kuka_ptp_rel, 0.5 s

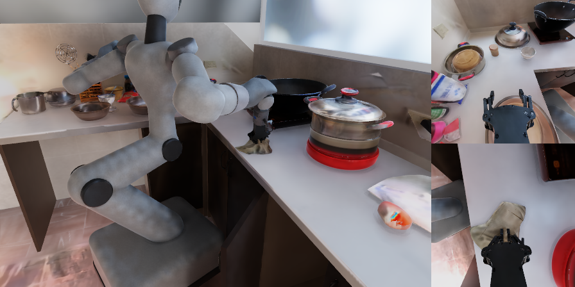R joints -66 62 46 -128 14 28 49, 278 -318 29, 34 32 -88, 88 -43 19, 10. L joints 60 34 -79 -125 -39 41 -61, 254 445 191, 76 -26 -60, -34 -94 -2, 70. Camera -516 -1011 501, 57 71 -42, 78 -63 0

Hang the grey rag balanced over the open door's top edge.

R: PTP_REL {A1 -1.72, A2 -7.72, A3 5.34, A4 -1.24, A5 0.41, A6 -6.88, A7 4.04}
R: GRIP(0.0)
